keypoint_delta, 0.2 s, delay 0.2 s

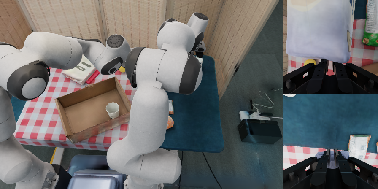R 196 869 807, -18 98 -2, 4 -1 -100, 10. L -52 878 798, 18 92 34, 3 34 -94, 10. Camera 1065, 0 81 58, 100 0 0

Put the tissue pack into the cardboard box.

R414496482493499494497500503 L458489457507499498501496507
